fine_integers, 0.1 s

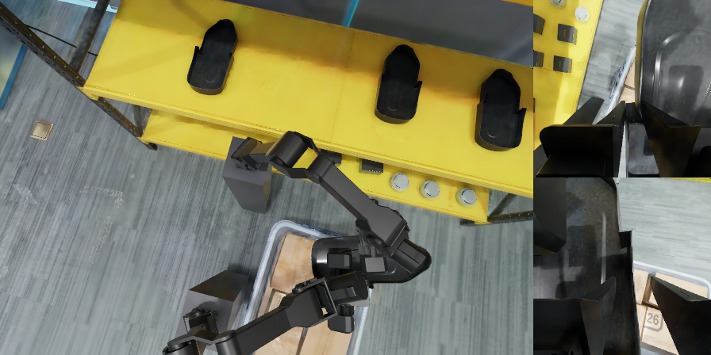R 373 -54 155, 62 13 -78, 20 -98 0, 40. L 388 89 151, 17 3 -98, 29 -96 2, 15. Camera 127 -5 1003, -6 22 -97, 97 24 0
37283,-5363,15477,-28818,-2975,-10212,3973,38785,8945,15129,-30953,-4595,-2730,1495

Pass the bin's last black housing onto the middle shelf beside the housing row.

36209,-5977,16129,-28842,-2952,-10196,3959,38785,8945,15129,-30953,-4595,-2730,0
